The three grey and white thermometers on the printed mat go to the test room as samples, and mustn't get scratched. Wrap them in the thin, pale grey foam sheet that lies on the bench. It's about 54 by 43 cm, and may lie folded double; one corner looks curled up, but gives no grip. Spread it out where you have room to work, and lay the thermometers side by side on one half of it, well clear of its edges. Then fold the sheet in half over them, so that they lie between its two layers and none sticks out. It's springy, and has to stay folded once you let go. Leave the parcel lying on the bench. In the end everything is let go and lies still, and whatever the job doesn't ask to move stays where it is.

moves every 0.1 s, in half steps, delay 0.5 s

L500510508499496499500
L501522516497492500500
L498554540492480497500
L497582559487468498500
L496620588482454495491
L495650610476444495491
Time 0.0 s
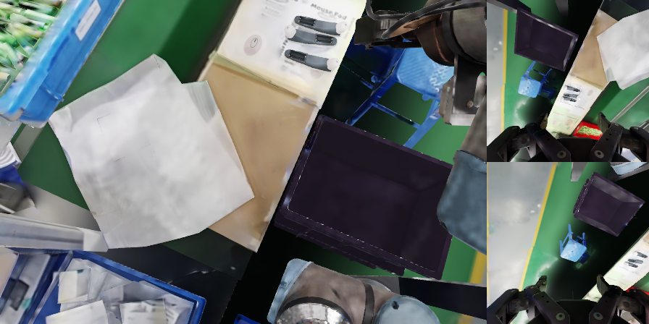C574 R699601313502587549400501502088 L550600319503587549400500505087

L495672626473434494486
L495686634472430493486
L495694637472428493489
L495698640471426492491
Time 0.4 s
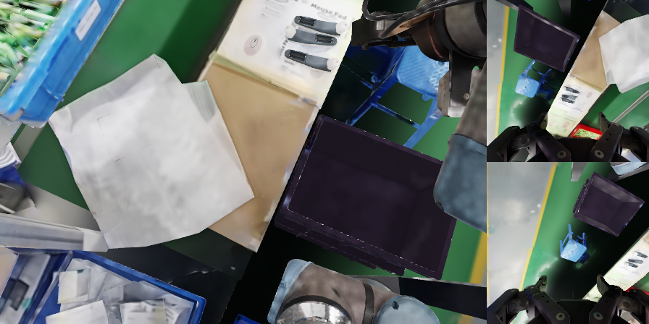C574 R699601313502587549400501502088 L550605323500588547400501498087

L493696641474426489490
L495696643474426486491
L496698641475426482489
L498698643478426479490
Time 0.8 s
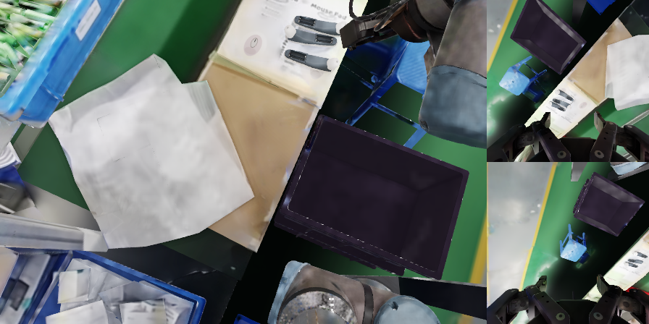C574 R699601313502587549400501502088 L550624338492593536404502473076

L498700643478424476489
L498700643480424475490
L496702636480424475490
L497704627481426476491
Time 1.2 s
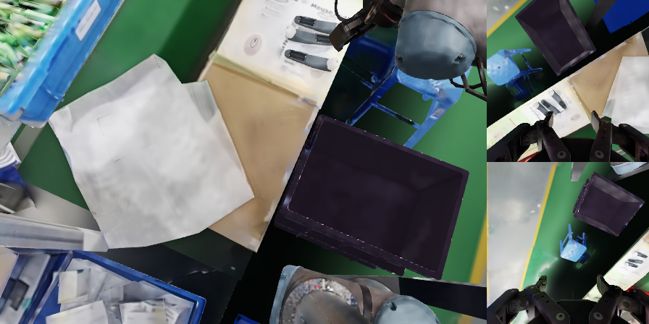C574 R699601313502587549400501502088 L549647354487597522417501445067

L498698605484442482494
L499692582488456487495
L499682555493474493500
L498674537496486496500
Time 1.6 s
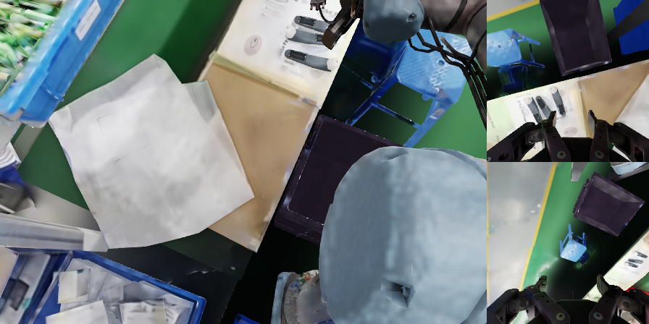C574 R699601313502587549400501502088 L549671372492599509438502422058

L498642521499492499500
L499614511
L500576506
L500548500
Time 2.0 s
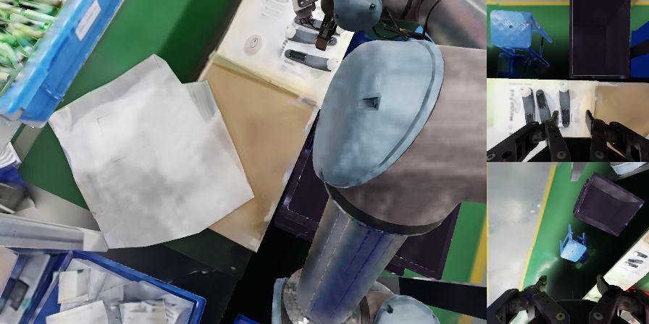C574 R699601313502587549400501502088 L549694385498600501460500408051

L500528500
L499514499
L499508499
L499506499
